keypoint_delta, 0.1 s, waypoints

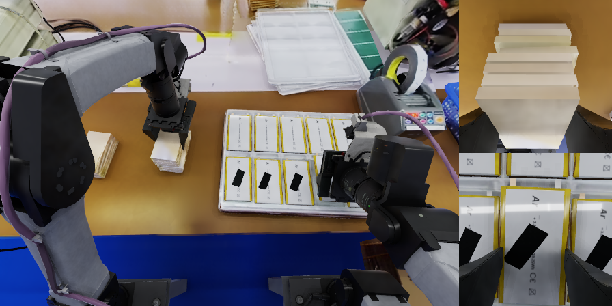R 240 489 190, 2 71 70, 100 0 -4, 59. L -144 496 291, -1 100 -3, 99 0 -12, 56. Camera 551, 0 89 46, 100 0 0

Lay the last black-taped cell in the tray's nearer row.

R501508498513501497486501499 L504496496489499507512500505
